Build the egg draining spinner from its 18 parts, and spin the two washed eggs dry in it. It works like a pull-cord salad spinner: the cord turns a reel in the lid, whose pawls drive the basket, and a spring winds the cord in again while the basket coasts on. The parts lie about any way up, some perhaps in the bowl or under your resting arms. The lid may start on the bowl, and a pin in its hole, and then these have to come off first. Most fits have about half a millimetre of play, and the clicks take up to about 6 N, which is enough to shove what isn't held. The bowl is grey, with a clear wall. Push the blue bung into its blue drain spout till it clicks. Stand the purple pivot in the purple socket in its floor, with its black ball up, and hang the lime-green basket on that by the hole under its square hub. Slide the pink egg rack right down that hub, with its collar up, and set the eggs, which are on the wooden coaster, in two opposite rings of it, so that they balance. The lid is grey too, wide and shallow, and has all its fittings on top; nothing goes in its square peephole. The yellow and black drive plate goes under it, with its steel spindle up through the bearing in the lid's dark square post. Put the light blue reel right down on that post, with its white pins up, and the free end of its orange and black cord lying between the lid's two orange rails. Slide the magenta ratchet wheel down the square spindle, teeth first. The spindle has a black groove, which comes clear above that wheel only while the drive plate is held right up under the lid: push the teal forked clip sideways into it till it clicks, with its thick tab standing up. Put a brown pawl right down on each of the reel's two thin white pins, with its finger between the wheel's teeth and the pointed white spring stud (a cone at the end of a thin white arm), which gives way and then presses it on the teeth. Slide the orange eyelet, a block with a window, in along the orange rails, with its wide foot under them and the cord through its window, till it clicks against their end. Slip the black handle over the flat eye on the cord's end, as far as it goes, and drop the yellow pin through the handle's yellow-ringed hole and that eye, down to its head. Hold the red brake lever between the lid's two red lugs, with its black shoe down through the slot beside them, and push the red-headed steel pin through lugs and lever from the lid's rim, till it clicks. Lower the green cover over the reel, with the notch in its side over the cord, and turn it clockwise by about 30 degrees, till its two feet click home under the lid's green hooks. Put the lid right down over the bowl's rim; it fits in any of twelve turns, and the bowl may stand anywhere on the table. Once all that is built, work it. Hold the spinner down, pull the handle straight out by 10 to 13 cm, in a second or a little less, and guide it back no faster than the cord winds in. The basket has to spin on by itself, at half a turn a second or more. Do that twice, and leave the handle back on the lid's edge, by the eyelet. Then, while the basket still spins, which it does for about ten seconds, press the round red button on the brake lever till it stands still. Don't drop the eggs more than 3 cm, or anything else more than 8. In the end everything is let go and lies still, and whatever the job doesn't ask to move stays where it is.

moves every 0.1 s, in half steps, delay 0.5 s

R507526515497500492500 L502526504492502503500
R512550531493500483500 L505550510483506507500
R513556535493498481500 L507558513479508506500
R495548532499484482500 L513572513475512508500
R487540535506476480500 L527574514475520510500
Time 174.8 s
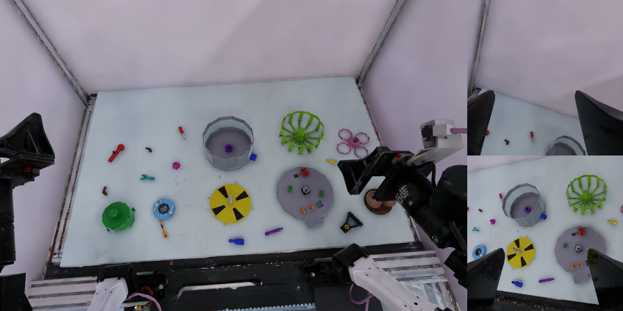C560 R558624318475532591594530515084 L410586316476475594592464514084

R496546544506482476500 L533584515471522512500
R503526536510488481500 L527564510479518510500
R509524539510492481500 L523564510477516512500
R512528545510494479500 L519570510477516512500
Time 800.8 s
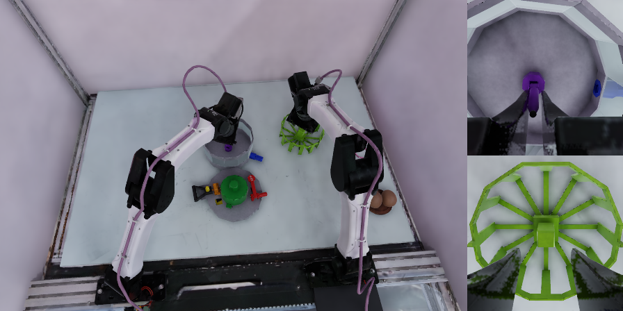C560 R556711400529587540581500441049 L490717391517586548595499470009

hold
hold
hold
L502500502500504500492
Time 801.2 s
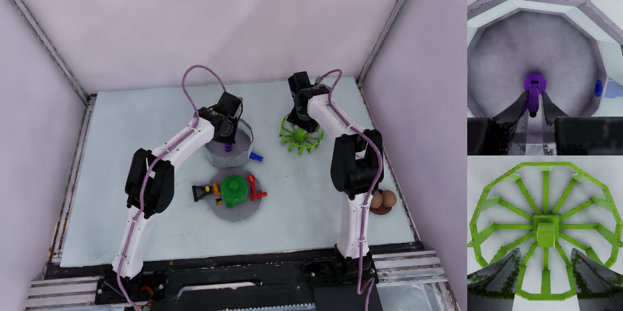C560 R556711400529587540581500441049 L490717391516586548595499470009

L504500502500508500492
L504502502500510500492
L504508500500512500492
L502512498500510500492
L502514498500508500492
L504516498498506500492
L504520496498506498492
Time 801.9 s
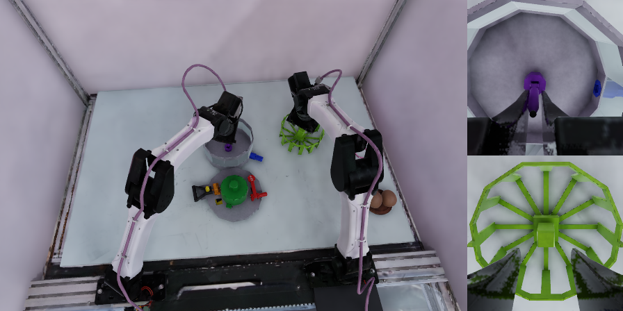C560 R556711400529587540581500441049 L490716391517586548595499469009

L504522496498506498492
L504522496498506498492
L504522498498506498492
L504520498
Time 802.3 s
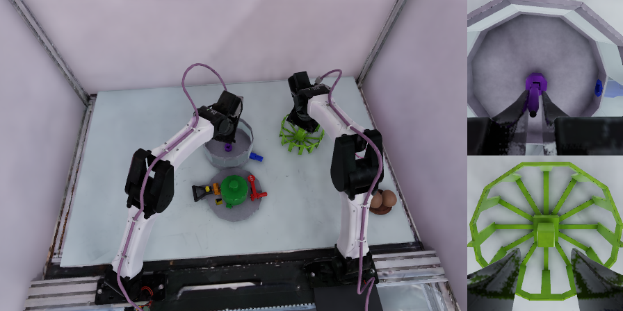C560 R556711400529587540581500441049 L490716391517586548595500468009

L504520498
L504520498
L504520496
L504520496
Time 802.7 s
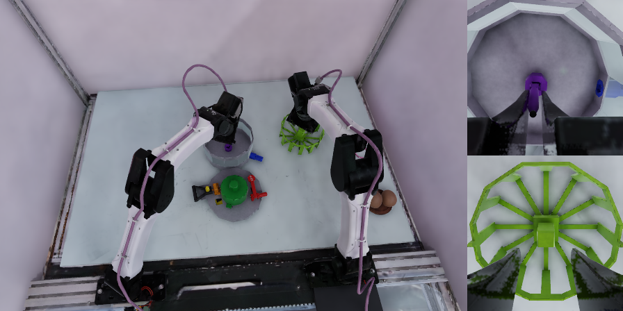C560 R556711400529587540581500441049 L490717391517586548595499468009

L504518496
L502512498
L502504500
hold
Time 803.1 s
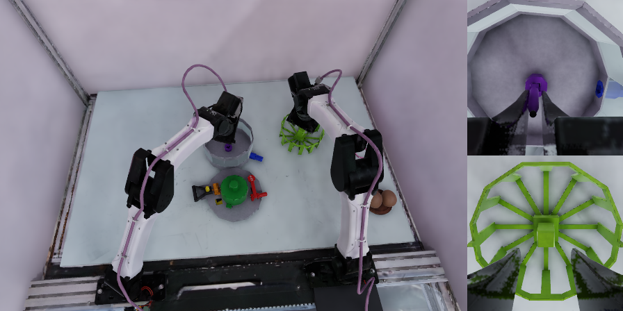C560 R556711400529587540581500441049 L490717391517586548595499468009

hold
L502496502
L502496502
L502496502
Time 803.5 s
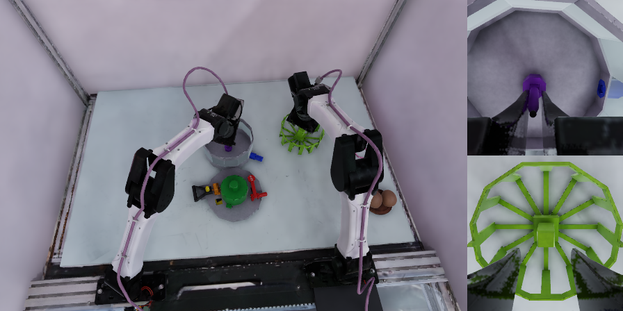C560 R556711400529587540581500441049 L490719391519587547594498465009

L500496502
L500496502
hold
hold
L502496502
hold
L502496502
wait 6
L500500502
L500502502
L500506502
L500508500
L500510500
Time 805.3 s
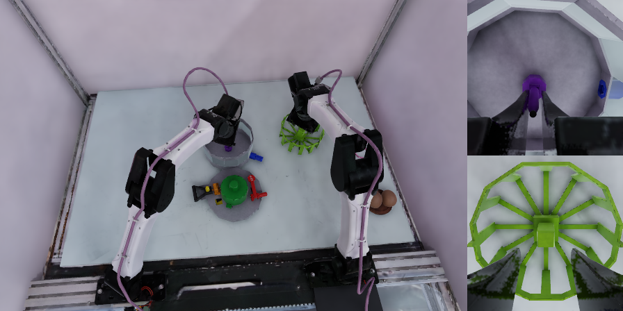C560 R556711400529587540581500441049 L490720391519587546594498465009

L500512502
L500516502
L500518502
L502520500
L500522500
L500522500
L498522500
L498520500
L498520498
L500520498
L498516498
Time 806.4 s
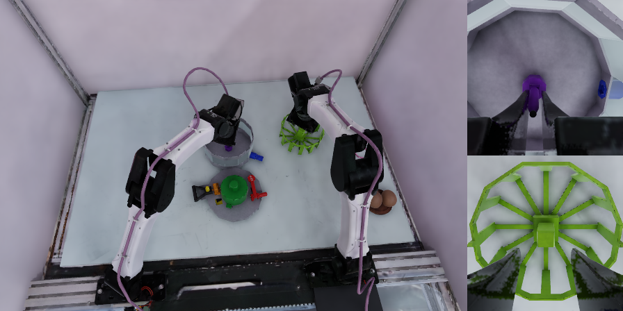C560 R556711400529587540581500441049 L491720391519586547594498465009

L500500500
hold
hold
hold
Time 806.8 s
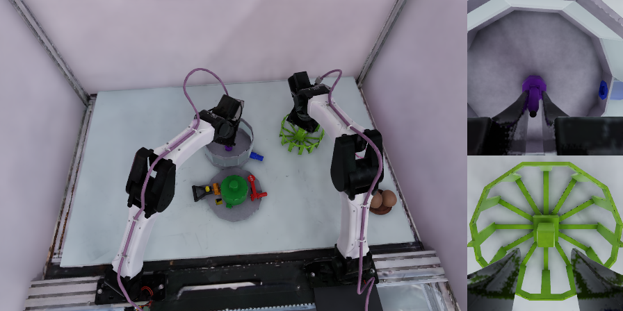C560 R556711400529587540581500441049 L491721391519586547594498465009

L500500500500500500531
L500500500500500500531
L500500500500500500528
hold
L500494498
L498494498
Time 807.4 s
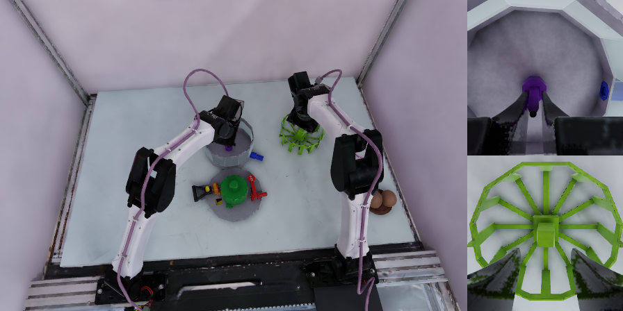C560 R556711400529587540581500441049 L491721391519586547594498465010

L498494498
L498494498
L500494498
L500494498
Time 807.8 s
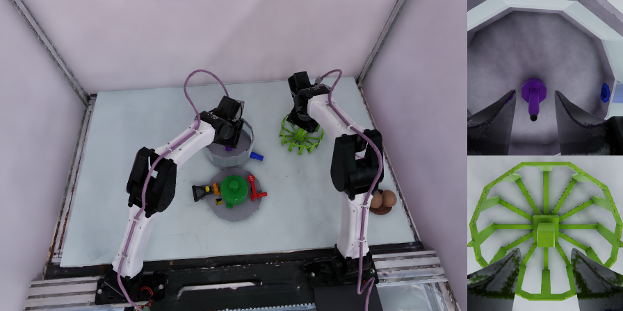C560 R556711400529587540581500441049 L491722391519586547594498465038

L498494498
L498494500
L498494498
L500494498
L500494498
L498494498
L498494498
L498494498
L500496498
L500496498
L500494500
L500496500
L500494500
L500494500
L500494502
L500496502
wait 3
R502514504 L500490500
R504526506 L500480500
R505538510 L498460500
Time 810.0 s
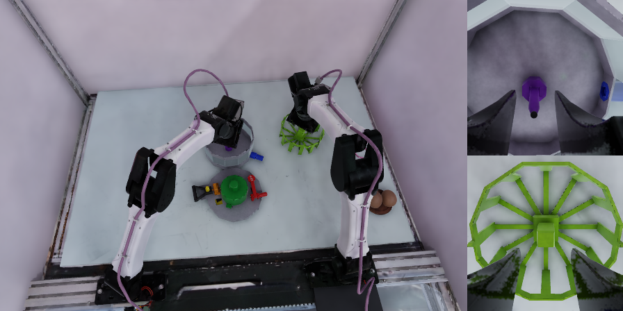C560 R556711400529587540581500441049 L491721391519586547594498465038

R505552512 L500440504
R503556512 L502422504
R505558512 L502416504
R505558510 L498422498
R507558509 L495430494
R505550506 L474444478502506500519
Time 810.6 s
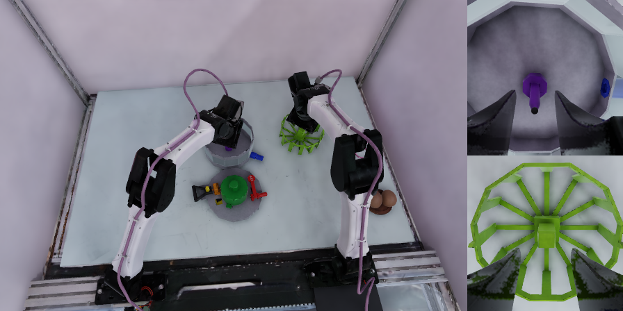C560 R556712401529587540581500441049 L490720391519587546594498465038

R504544504 L453454464506514496519
R504540504 L432464452511520493540
R502538502 L429460464521526488528
R502538502 L441462481528528482521
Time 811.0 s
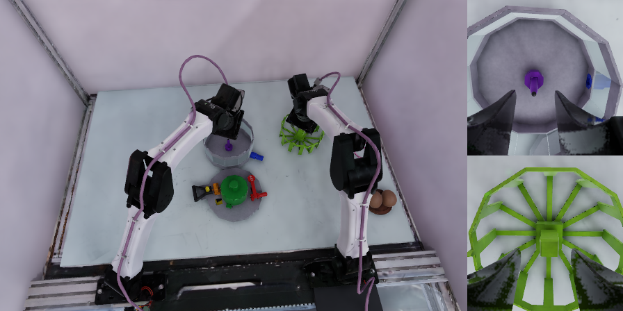C560 R556715402529586541581501441049 L491708392520585549594498465038

R502538500 L449470484530532482500
R502534498 L453478482530534482500
R502524498 L454482478529536484500
R500508502 L454478476529536484500
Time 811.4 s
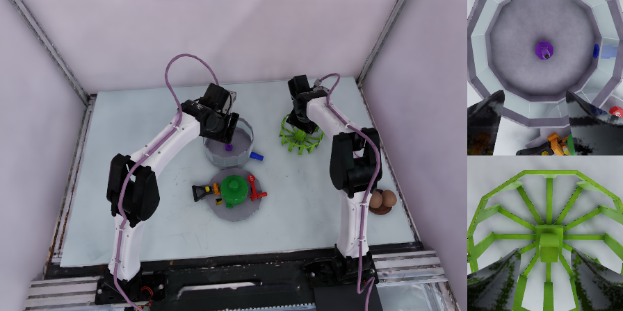C560 R557716402529586541581501441049 L482702384522586546592497462072

R500496504 L452474478531538484500
R500494502 L452474476531538484500
R500494500 L450476472529538484500
R500494500 L450478470527538486500
